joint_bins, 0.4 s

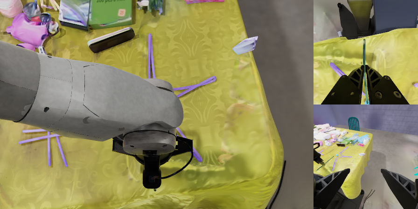R joints -132 -62 167 -129 18 50 78, 253 -413 270, 75 30 -60, 37 -93 0, 82. L joints -16 -82 45 -108 0 -3 -45, 287 -5 32, 0 0 -100, 12 99 0, 2. Camera 104 12 792, 36 -4 -93, -12 -99 0

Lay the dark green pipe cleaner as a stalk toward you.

128 128 128 128 128 128 128 255 137 125 132 135 133 130 132 0
